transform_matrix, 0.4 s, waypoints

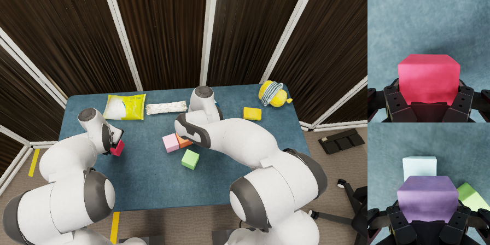R 527 -69 140, -2 10 -100, -96 -29 -1, 66. L 499 348 93, 0 1 -100, -92 38 0, 66. Camera 67 -1 1129, 46 -2 -89, -8 -100 -2
right matrix: 0.290 -0.957 -0.016 0.527 -0.952 -0.290 0.098 -0.069 -0.099 -0.013 -0.995 0.140; gripper: 0.066
left matrix: -0.384 -0.923 0.001 0.499 -0.923 0.384 0.006 0.348 -0.005 0.001 -1.000 0.093; gripper: 0.066

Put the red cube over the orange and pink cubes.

right matrix: 0.288 -0.957 -0.024 0.541 -0.952 -0.289 0.103 -0.057 -0.106 -0.007 -0.994 0.115; gripper: 0.054
left matrix: -0.385 -0.923 0.002 0.499 -0.923 0.385 0.006 0.348 -0.006 0.000 -1.000 0.093; gripper: 0.053
